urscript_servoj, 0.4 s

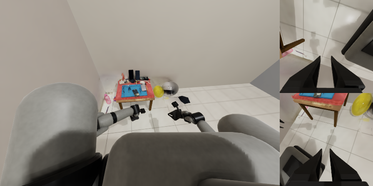R joints 26 40 5 -123 16 44 -30, 434 -215 126, 49 43 -75, 48 -86 -17, 21. L joints -20 27 -59 -89 -10 65 -27, 426 120 68, 12 6 -99, -91 -38 -14, 30. Torso joints 360. Base. Camera 64 61 771, 71 0 -71, 0 -100 0
servoj([0.4586, 0.6968, 0.0809, -2.1494, 0.2716, 0.7675, -0.5272]) # right
rq_move(195) # right
servoj([-0.3517, 0.4728, -1.0378, -1.5532, -0.1828, 1.1278, -0.4763]) # left
rq_move(169) # left
set_torso([0.360])
set_base([0.000, 0.000, 0.0000])

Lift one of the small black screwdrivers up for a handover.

servoj([-0.6325, 0.5191, -1.4149, -1.4194, -0.4760, 0.6123, -0.7334]) # left
rq_move(171) # left
set_base([0.000, 0.000, 0.0005])
